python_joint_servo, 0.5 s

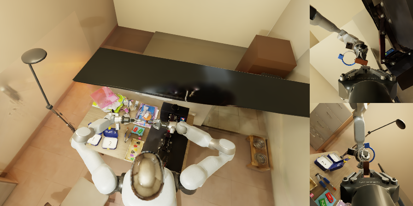R joints 3 35 -66 101 20 29 -6, 482 19 319, 26 96 -9, 66 -11 75, 17. L joints -17 -46 98 -67 58 -18 -80, 496 50 316, -11 -99 9, 51 -13 -85, 0. Camera -101 -20 1455, 56 -2 -83, -2 -100 1
right.servo_j([0.061, 0.612, -1.149, 1.756, 0.350, 0.511, -0.108])
right.gripper.move(0.017)
left.servo_j([-0.299, -0.798, 1.707, -1.173, 1.016, -0.307, -1.393])
left.gripper.move(0.000)

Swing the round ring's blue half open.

right.servo_j([0.030, 0.617, -1.068, 1.684, 0.041, 0.470, -0.005])
right.gripper.move(0.001)
left.servo_j([-0.216, -0.888, 1.596, -1.010, 1.064, -0.345, -1.433])
